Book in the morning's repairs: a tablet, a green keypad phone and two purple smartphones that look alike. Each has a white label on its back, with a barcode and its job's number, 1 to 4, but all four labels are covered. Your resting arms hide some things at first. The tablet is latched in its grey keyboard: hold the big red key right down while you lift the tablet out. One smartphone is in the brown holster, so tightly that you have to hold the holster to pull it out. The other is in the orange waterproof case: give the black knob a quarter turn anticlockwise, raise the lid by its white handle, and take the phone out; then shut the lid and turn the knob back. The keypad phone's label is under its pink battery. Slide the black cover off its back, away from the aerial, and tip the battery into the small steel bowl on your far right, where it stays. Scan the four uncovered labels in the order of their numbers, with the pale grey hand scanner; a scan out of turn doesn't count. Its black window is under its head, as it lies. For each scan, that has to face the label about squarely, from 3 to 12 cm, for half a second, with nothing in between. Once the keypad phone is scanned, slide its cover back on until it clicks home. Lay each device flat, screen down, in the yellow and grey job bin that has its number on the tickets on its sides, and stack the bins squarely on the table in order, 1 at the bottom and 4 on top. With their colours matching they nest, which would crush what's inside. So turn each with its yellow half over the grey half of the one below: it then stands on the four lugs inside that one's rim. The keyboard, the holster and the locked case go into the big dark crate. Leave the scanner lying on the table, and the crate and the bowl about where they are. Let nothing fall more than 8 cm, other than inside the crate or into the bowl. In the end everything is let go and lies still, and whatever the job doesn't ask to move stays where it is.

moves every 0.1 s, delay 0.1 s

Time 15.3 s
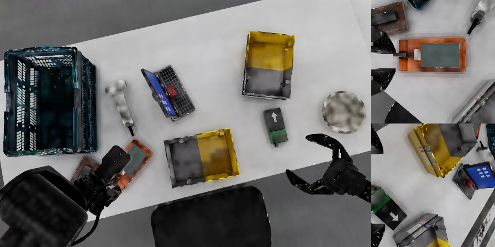C583 R572689254444569545547482586097e643603159 L445693229500600500578500437023e415598172

R502493534499493492500 L488525501
R502494534499493492500 L494522499
R502496535498492492500 L500522500
R503494536499493492500 L503521498e503501505
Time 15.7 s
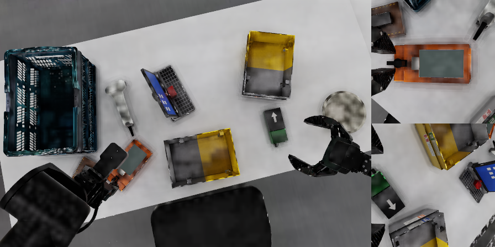C583 R573688266448577537536481591097e644604173 L441702230499600501578501437023e415598173

R503494536499493491460 L503518496e502499505
R502495534499492492460 L499512500
R502494533499493493460 L500509501
R501496521499496495460 L501506500
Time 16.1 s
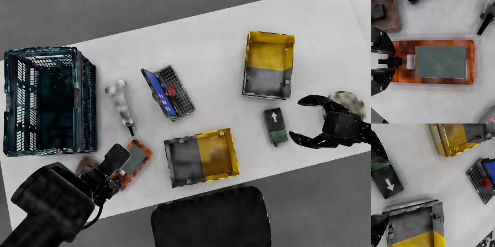C583 R575687279453584529523480595069e643605189 L441708230499600500578501437023e417598174

R500497518500497496462 L502503499500500499487
R501499516499496496472 L503501499500500499487
R501498516499497496485 L501501498500500500491
R500497513500498497495 L501500498
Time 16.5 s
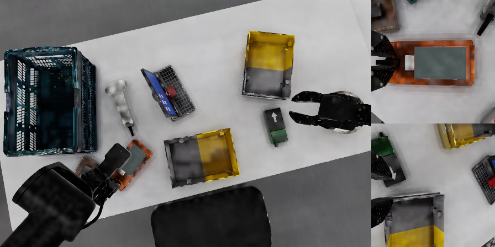C583 R576686286458587526517480596026e640605197 L441709230500600501578501437012e417599174

R499498510500498498500 Le499495504
R500499508500498498500 Le499495505
R499500508500498498500 L498500502
R499500508499498498500
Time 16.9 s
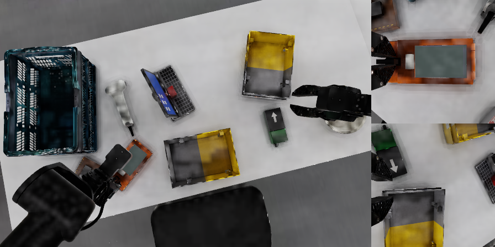C583 R576685290460588524513479597024e638605201 L441709230500600501578501437011e416598175

R499499507
R499499506500499499500 L502500499
R499500502 L501500500500487500500
R498500500 L500500501500473500500
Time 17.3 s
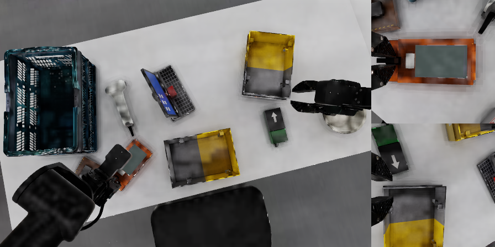C583 R576685292462589523511480597024e637605204 L441709229499600500580501440011e417599174

L500501501500467499500
L500501500500466499500e509517490
L500501499500466499500e506513489
L497502500500467500500
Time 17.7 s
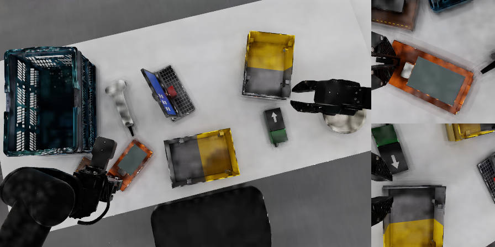C583 R576685292462589523511480597024e636605204 L442709230499600500598501481011e421606171

L498502499500467499500
L499502498499467499500
L500502498499467500500
L500502498500468500500
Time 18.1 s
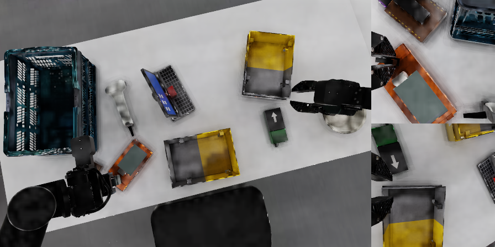C583 R576685292462589523511480597024e636605204 L441709230499600500596501529011e423611164

L501502497500468499500
L502501497500468499500
L503501497500468499500
L504501498500468499500
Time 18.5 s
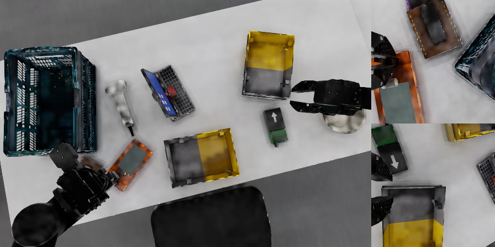C583 R576685292461589523511480597024e636605204 L441709230499600500572500570011e425616155

L504500498500482499512
L504500498500495499512
L501500500500499500509
hold
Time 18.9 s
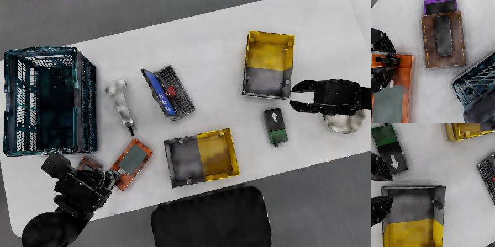C583 R576685292461589523511480597024e636605204 L441709230500600500555500584020e428619151

hold
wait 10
R494513503 L500487500500503501500
R488526506 L500474500500506502500
R489524504 L498477502501505502500
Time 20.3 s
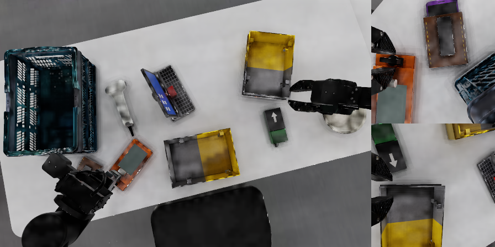C583 R574688293461589523511479597024e634606205 L442706229499600499557501582022e428618151

R492520504 L497490503502508504500
R493519507500501500500 L498497501502511505500e488489504
R492520504 L499498501502511505500e487488505
R495515504 L497497502502514506500
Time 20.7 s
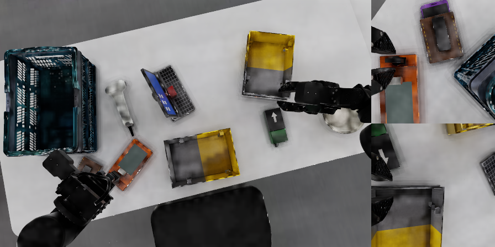C583 R570696295461589522511480597024e628611207 L442702229494600502566503575022e424616151

R497512504 L499498502502515506500
R498509503 L499498502502511505500
R499505501500501500476 L499498502502512505500
R501501501501501500476 L498497502502516507500
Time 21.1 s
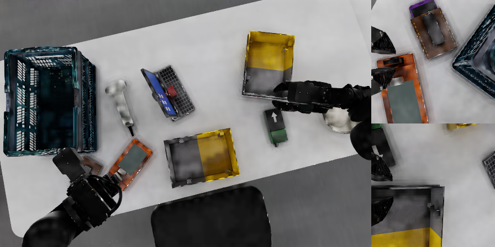C583 R568701296461589522511480597020e625613208 L442702229487599506579507562022e422613152

R501501501500501500484 L498497502503518508500e491490505
R501501500 L500497502503518507500e491490504
L499497501502519508500
L499497502502518508500
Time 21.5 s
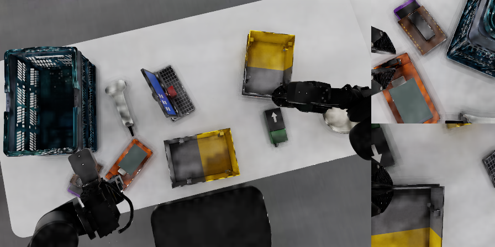C583 R568701296461589523512480597003e625613208 L441701230479597514590514540022e419610153

L499498501503518508500
L499498501503518507500
L500498500502518507500
L499497502502518508500
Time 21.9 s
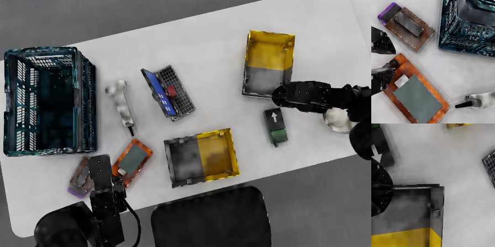C583 R568701296461589523512480597003e625613208 L441700230473593524596524517022e418608153

L500497501502518508500
L500497501502518508500
L500497500502518507500
L500498500502518507500
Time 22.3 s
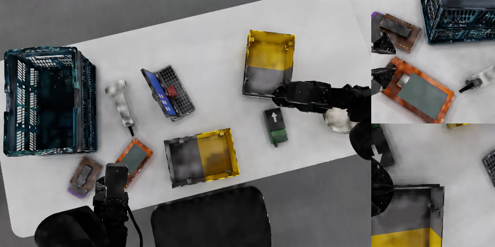C583 R568701296461589523512480597003e625613208 L441700231470589534594535493022e416606153

L499498500502518508500
L501498500502518508500
L500498500502518508500
L500498500502518507500
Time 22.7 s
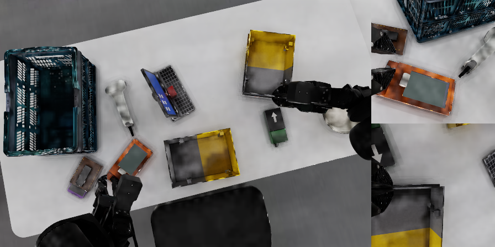C583 R568701296461589523512480597003e625613208 L441699232470584545584546471022e414604153

L500498499502518507500
L500498499502518508500
L500499498501518508500
L500499498501518508500
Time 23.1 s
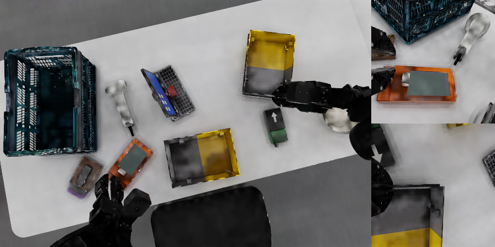C583 R568701296461589523512480597003e625613208 L442698232475579556568555452022e411600152

L499498499502518508500
L500499498502518508500
L499500498501518508500
L499500498501517507500
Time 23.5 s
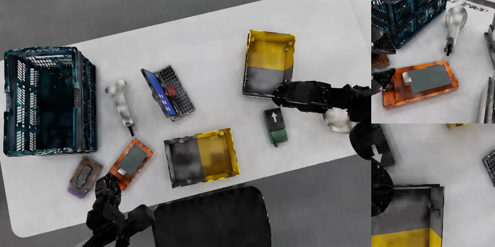C583 R568701296461589523512480597003e625613208 L442697233482574564546564439022e409596151

L498499498502517508500
L498500498502517508500
L498501497500510504500
L496501498499502502500
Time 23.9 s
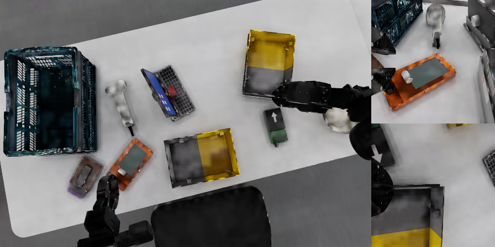C583 R568701296461589523512480597003e625613208 L443697232491571570524569432022e407592150

L497499501
L499499502
L499499502
L498499502
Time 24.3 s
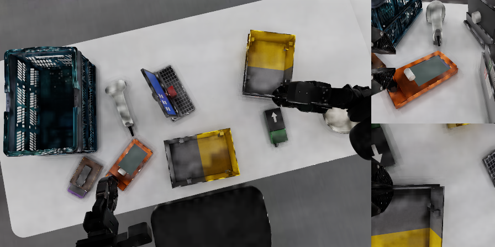C583 R568701296461589523512480597003e625613208 L442697232491572569523569431022e406591150

L498499502
L499499501
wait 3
L500499500501508503500
L500499500502515506500
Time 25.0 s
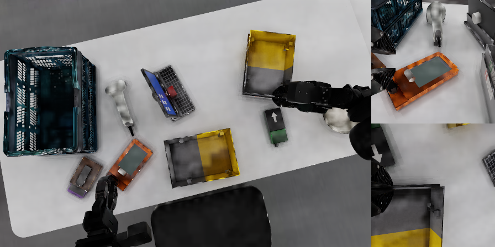C583 R568701296461589523512480597003e625613208 L442696233492571570521570432022e406591150

L497502496501517508500
L498503496501517508500
L498502497501517508500
L497502496501517508500
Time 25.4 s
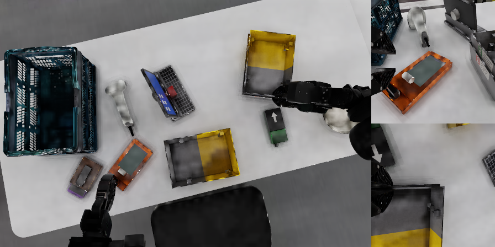C583 R568701296461589523512480597003e625613208 L443695234502568574496574432022e405587148

L497502497501517508500
L497502497501517508500
L497502498502517508500
L496502497502517509500
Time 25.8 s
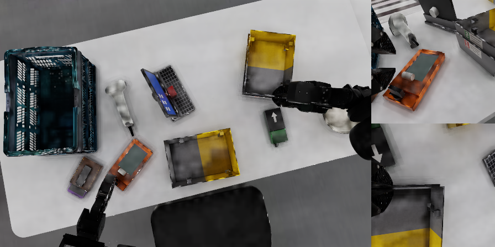C583 R568701296461589523512480597003e625613208 L444695233514566574471574439022e403584147

L496501497501517509500
L496500499500516509500
L496499501500516511500
L497499500500516511500
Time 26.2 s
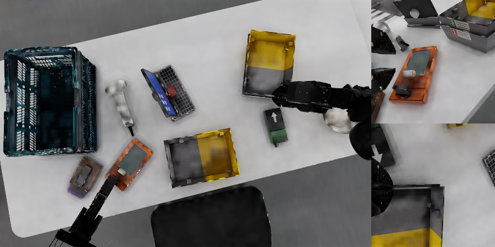C583 R568701296461589523512480597003e625613208 L444695233524567570447569451022e402581147

L498500500500515510500
L497501500500515511500
L498501501500516511505
L497501501500516510505
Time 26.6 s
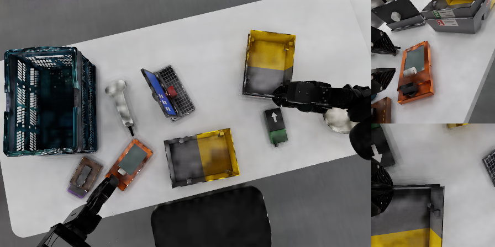C583 R568701296461589523512480597003e625613208 L445695233529571564427560467023e402579147

L497501501501516510510
L498501501501516511508
L500502501500516511512
L500501502500516510509
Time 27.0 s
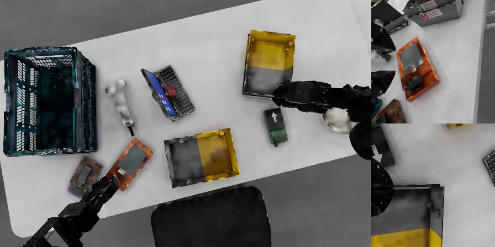C583 R568701296461589523512480597003e625613208 L445695233533575557413548487033e401578149

L499500502500516510508e500500503
L499500502500516511505e500500503
L499500502501515510500
L501501501501516510500
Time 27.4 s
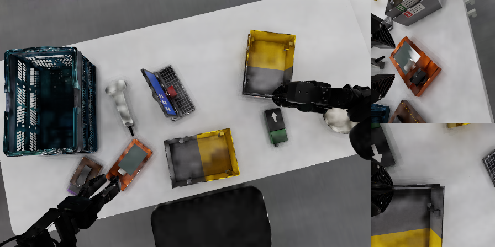C583 R568701296461589523512480597003e625613208 L445695233534581549406534509042e401577152

L501501502501516510500
L501501502500516510500
L502501500500516510500
L502500501501517510500
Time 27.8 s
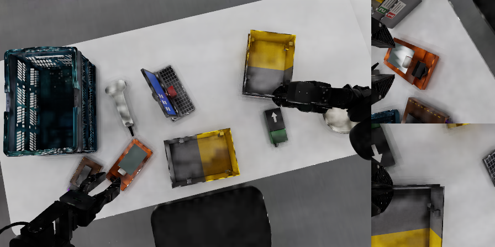C583 R568701296461589523512480597003e625613208 L445696234532585542407519531042e402577155

L502500500500517510500
L502500501500516510500
L502500502500516510500
L502501500500517510500
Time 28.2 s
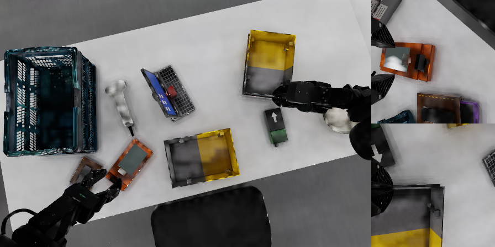C583 R568701296461589523512480597003e625613208 L445696234528590535416505553042e402576160

L502501500500510506500
L502500499
L501501498
hold
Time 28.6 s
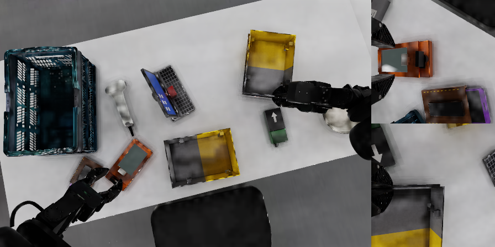C583 R568701296461589523512480597003e625613208 L445696234525591532422500563042e403575163

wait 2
R500493500 L503515502500499500500
R500486500 L507528505500498500500
R499480501 L507530503
R497478502 L504523502499498500500
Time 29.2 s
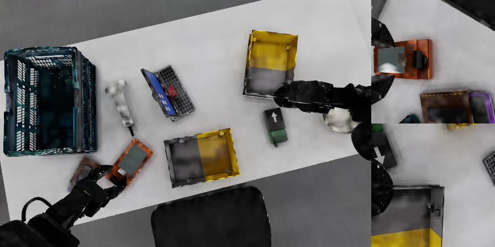C583 R569699295462590522513481597003e626612208 L447703236525591533421499562042e405579167

R493474500501498501498 L502516503
R489468499502497501498 L502513503
R477478494502493501498 L500507502500500500460
R467491488501490501498 L499503500500500500460
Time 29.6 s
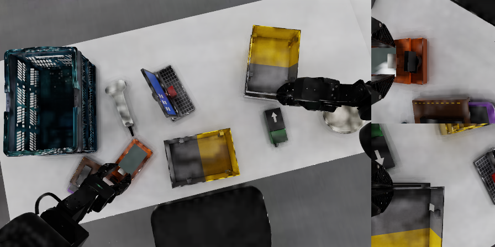C583 R567690295462590522510480598003e629610208 L449709237524591532420500561037e407582170

R463499485500490501498 L500501500500500500468
R461497486501489501498 L500501500500500500478
R462496486501489501498 L500501500500500500478
R462496486501490501498 L500501500500500500478
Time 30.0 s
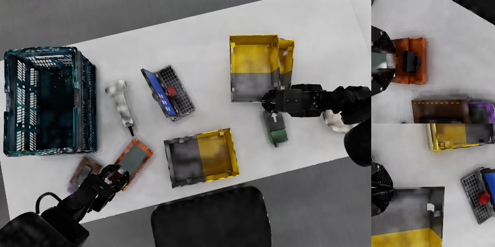C583 R555690289460590517497481598003e626611209 L449709237524591532420500561024e407583171

R462497486501489501498
R461498485500488502498
R467498487500490501498
R476510491501494501498
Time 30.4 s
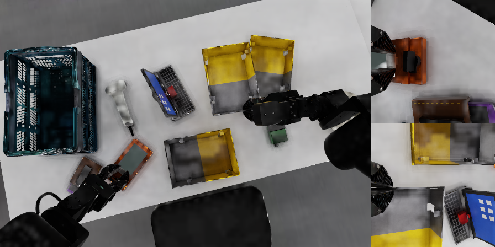C583 R541690282457590510483481597003e621613211 L449709237524591532420500561024e407583171

R481519494501496501498
R487519494500497500498
R492516498
R494513502
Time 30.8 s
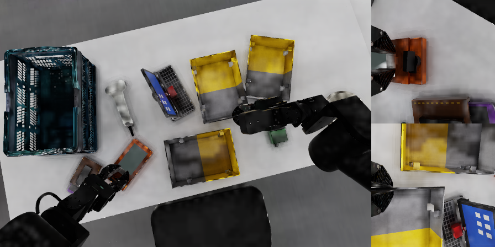C583 R536698279457590508478481596003e617616212 L449709237524591532420500561024e407583171

R497513501
R496510501
R496507501
R496505501
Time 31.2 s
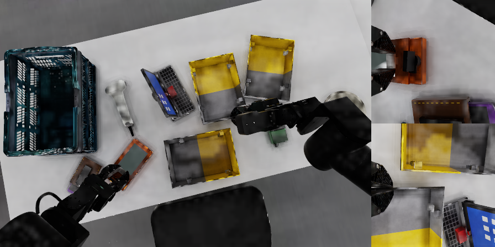C583 R536703279457590508478481596003e615617212 L449709237524591532420500561024e407583171

R496503502
R496503502
R496503502
R496504501
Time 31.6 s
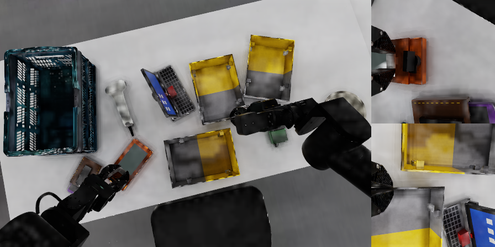C583 R536706279457590508478481596003e614618212 L449709237524591532420500561024e407583171

R496501501500499501521
R497500500500499501521
R498500499500499501517
R497499499500500501507
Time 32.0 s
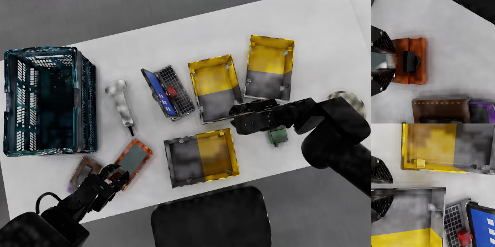C583 R535707280456590508478480595019e613618212 L449709237524591532420500561024e407583171

R498499500
R497498499
R497498499
R498499499
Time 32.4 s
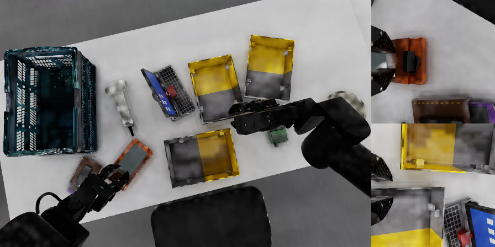C583 R535707280456589509478480596023e613618212 L449709237524591532420500561024e407583171

hold
hold
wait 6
R509479499 L502487502495500503490
R519459497 L505473505491500507490
